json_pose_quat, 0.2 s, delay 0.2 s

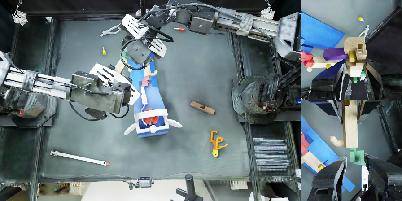R 109 47 244, -11 59 -80, 44 75 49, 28. L 48 85 223, 61 17 -77, 43 75 51, 25. Camera -198 -18 812, 25 -1 -97, -2 -100 1
{"right": {"position": [0.109, 0.047, 0.244], "rotation": [0.121, -0.202, -0.927, -0.291], "gripper": 0.028}, "left": {"position": [0.048, 0.085, 0.223], "rotation": [0.278, 0.303, 0.892, 0.189], "gripper": 0.025}}

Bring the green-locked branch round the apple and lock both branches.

{"right": {"position": [0.106, 0.045, 0.238], "rotation": [0.124, -0.200, -0.930, -0.283], "gripper": 0.029}, "left": {"gripper": 0.000}}
